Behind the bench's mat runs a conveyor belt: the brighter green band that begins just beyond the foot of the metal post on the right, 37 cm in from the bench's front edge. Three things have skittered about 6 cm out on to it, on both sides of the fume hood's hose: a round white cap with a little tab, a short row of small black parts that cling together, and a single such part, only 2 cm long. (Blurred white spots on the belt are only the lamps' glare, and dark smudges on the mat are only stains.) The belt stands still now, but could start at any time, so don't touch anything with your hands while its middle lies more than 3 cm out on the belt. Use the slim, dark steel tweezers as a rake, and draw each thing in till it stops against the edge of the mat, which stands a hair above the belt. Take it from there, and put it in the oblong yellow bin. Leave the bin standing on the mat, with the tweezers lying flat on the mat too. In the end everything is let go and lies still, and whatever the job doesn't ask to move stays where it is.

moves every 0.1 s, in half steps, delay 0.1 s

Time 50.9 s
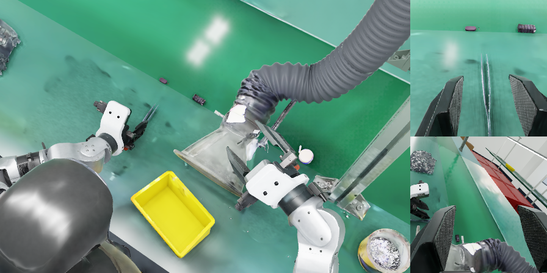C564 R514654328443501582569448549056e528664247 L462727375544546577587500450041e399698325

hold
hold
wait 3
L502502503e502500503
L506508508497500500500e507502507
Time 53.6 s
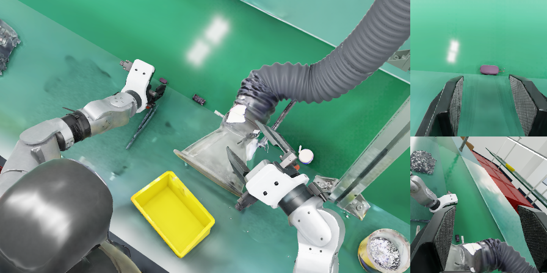C564 R514654328443501582569448549056e528664247 L472734405541552575588501452041e422692340

L506494501
L503498500
hold
hold
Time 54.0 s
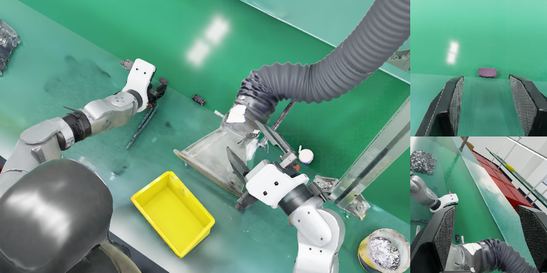C564 R514654328443501582569448549056e528664247 L472734405541552575587501451041e423692340

L501500502e503500500
L502504506499500498500e510500500
L505510511e522502499
L506516515499500498500e532504497
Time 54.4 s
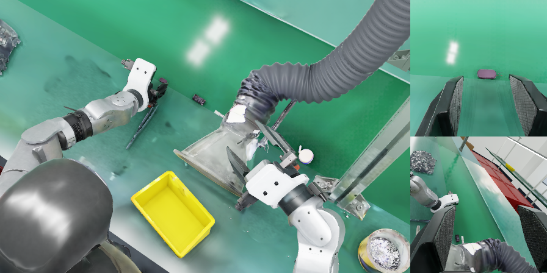C564 R514654328443501582569448549056e528664247 L473734405541552575587500452041e424692340

L504520517e539504497
L499518520502500499500e544502496
L498516518e545498495
L496518512502502503500e546498492
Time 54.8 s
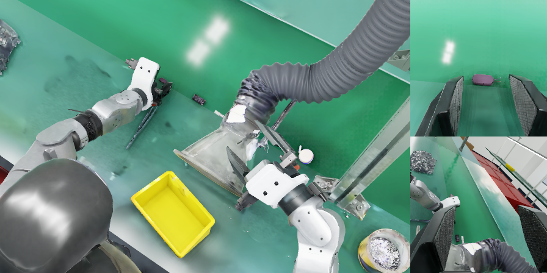C564 R514654328443501582569448549056e528664247 L475737408543551574587497451041e431693340

L497516507502504506500e543498492
L495512503502504506500e537496491
L494510502503504508500e529498492
L493506500502504506500e518498495
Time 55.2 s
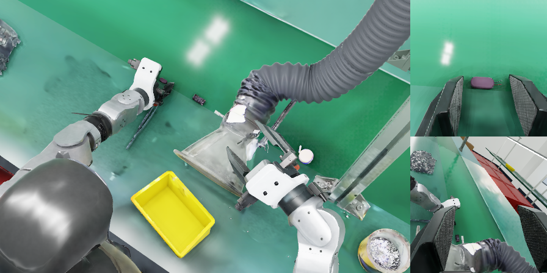C564 R514654328443501582569448549056e528664247 L476739409544551574586498450041e438692338

L497504500e512498496
hold
L494502502
hold
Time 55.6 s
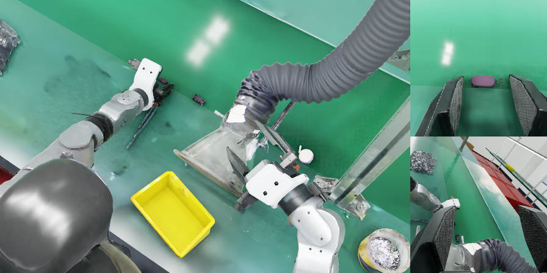C564 R514654328443501582569448549056e528664247 L476739408545551573586499449041e439692338

hold
L499504498
L498506497
L498508497
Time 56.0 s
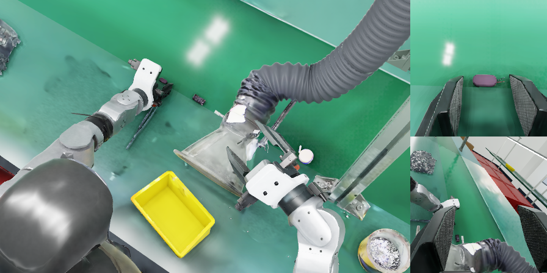C564 R514654328443501582569448549056e528664247 L476739408544551574585500448041e440692338

L497510495
L495512493
L494514495
L494514495
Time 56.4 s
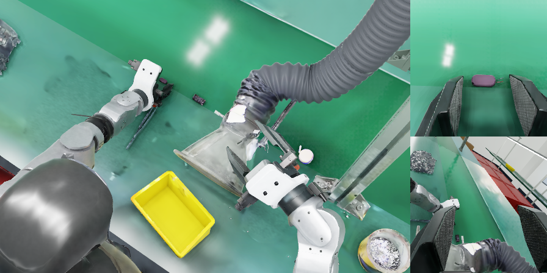C564 R514654328443501582569448549056e528664247 L476739408545550574585500448041e440693338

L494512495
L494512495
L494514495
L494512495
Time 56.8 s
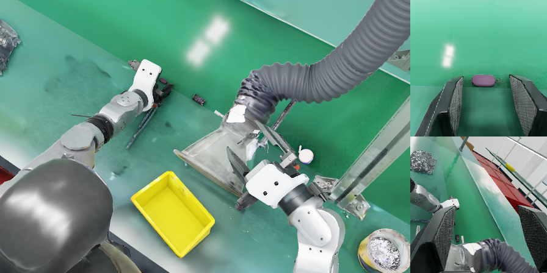C564 R514654328443501582569448549056e528664247 L476739408545550574585500448041e440693337

L500500500500500500500
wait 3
L500500500500500500494
L500500500500500500494
L500500500500500500487
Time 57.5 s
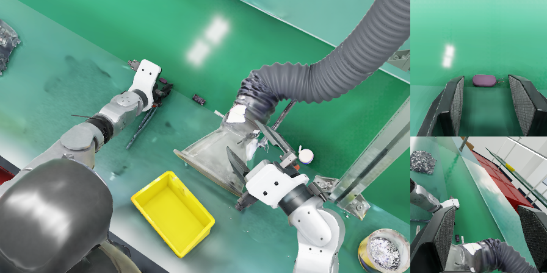C564 R514654328443501582569448549056e528664247 L476739408545549574586500448038e440693337

L502500499500500500487
L502500499500502500487
L502500499500502500487
L502500499500500500487
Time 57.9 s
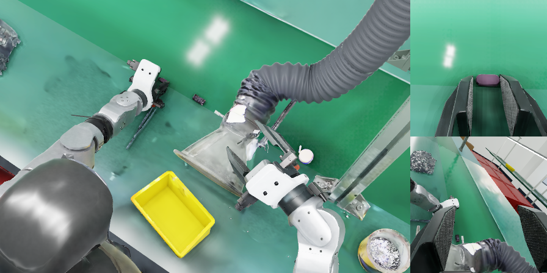C564 R514654328443501582569448549056e528664247 L475739409544550575586500449022e440693337

L502500499500500500489
L502500499500500500494
L502500499500500500494
L502500499500500500494
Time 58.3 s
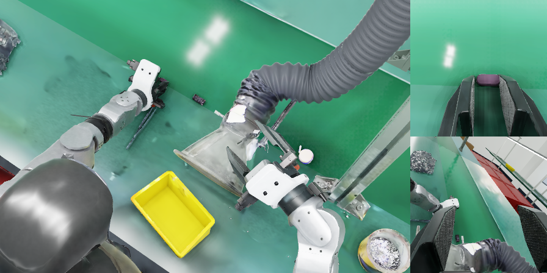C564 R514654328443501582569448549056e528664247 L475739409544550575586501449020e440693337

L502500499500500500504
hold
hold
hold
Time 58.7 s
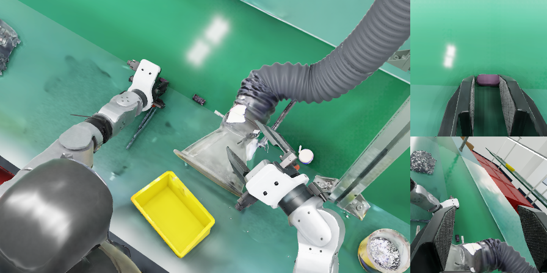C564 R514654328443501582569448549056e528664247 L475739409544549575586501449020e439693338

hold
hold
L498490501
L497478502
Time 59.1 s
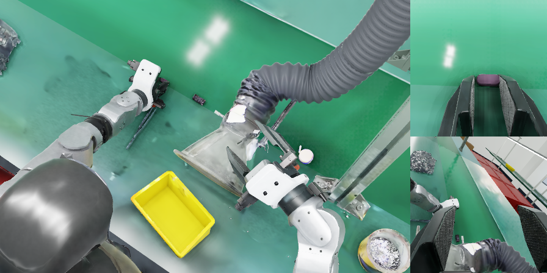C564 R514654328443501582569448549056e528664247 L475739408544550575586501448020e437692338

L491448467
L479422436
L499406398501504494500
L542398375501508487500
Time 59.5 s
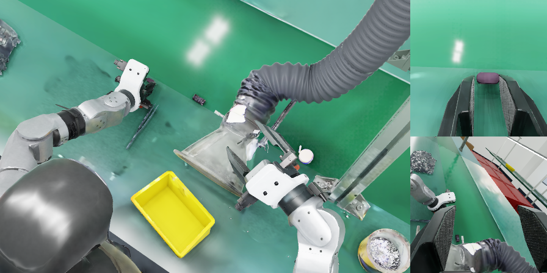C564 R514654328443501582569448549056e528664247 L468734403540553575587505450020e419688341

L531398385503508483500
L518402394502512482500
L510406407500522473500
L509408413500530466500
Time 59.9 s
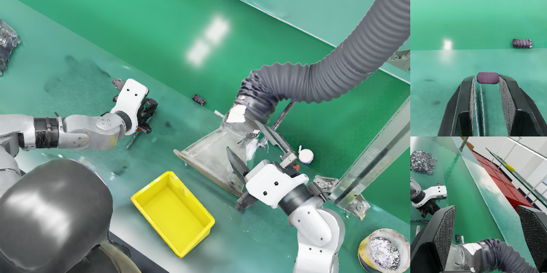C564 R514654328443501582569448549056e528664247 L471722382548553570582501443020e406682340

L509408415500536461500
L513406415498538460500
L518406418500538461500
L526408418500540461500
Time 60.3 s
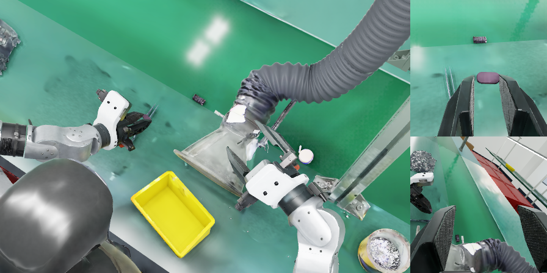C564 R514654328443501582569448549056e528664247 L469712366568547555568486428020e396673335

L537408420500540461500
L542412421498538462500
L548414422496538463500
L549418424497538465500
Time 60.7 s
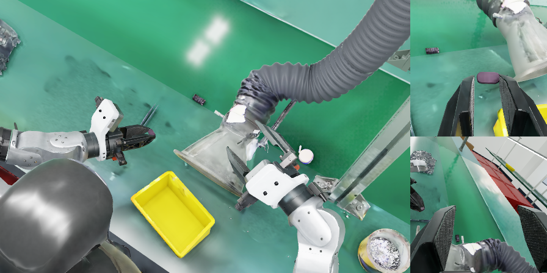C564 R514654328443501582569448549056e528664247 L475701351587535535545471416020e392667332

L550418425499538467500
L551420423499538467500
L531444451501524477500
L514466478502512486500
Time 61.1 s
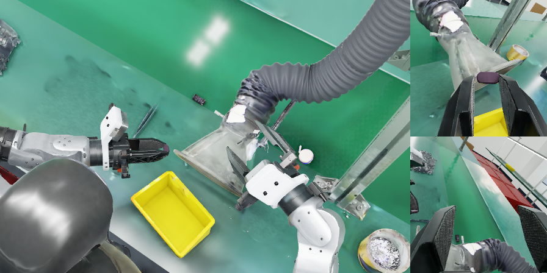C564 R514654328443501582569448549056e528664247 L483690338597520513520461410020e393668334

L503480500505502494500
L502482503505500494500
L502482506505498494500
L502482506505498494500
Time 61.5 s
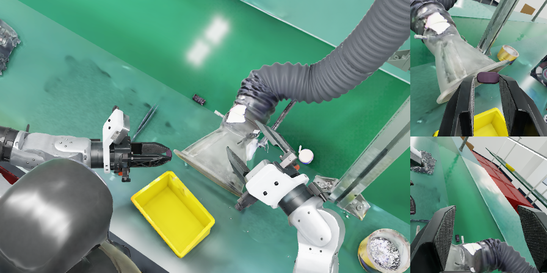C564 R514654328443501582569448549056e528664247 L484689336598518509516461409020e394669334

L502486506504498495500
L500492503
L501496502
hold
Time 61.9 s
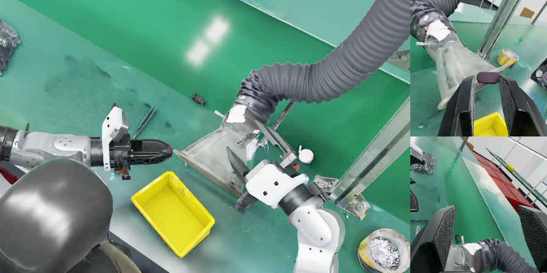C564 R514654328443501582569448549056e528664247 L484687336598516510516461409020e394669334

hold
hold
hold
L504502495501504502500e501502502
L510510483506514501500e507510507
